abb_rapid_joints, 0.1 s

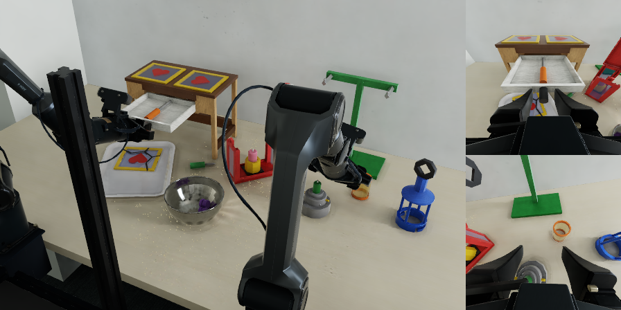R joints 5 104 -53 12 1 0, 449 -287 86, 67 1 -74, -12 -99 -12, 73. L joints -38 86 -23 -56 -46 29, 340 197 154, 92 3 -38, 3 -100 -2, 40. Camera -442 -448 706, 75 37 -54, 44 -90 0
T_ROB_R: MoveAbsJ [5.3,104.2,-53.5,11.9,0.6,0.1], vmax, fine, tool0;
T_ROB_R: g_MoveTo 72.5;
T_ROB_L: MoveAbsJ [-38.1,86.2,-23.3,-55.5,-46.3,28.6], vmax, fine, tool0;
T_ROB_L: g_MoveTo 40.4;

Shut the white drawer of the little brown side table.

T_ROB_R: MoveAbsJ [3.5,106.8,-60.2,-2.7,9.1,14.3], vmax, fine, tool0;
T_ROB_L: g_MoveTo 42.1;
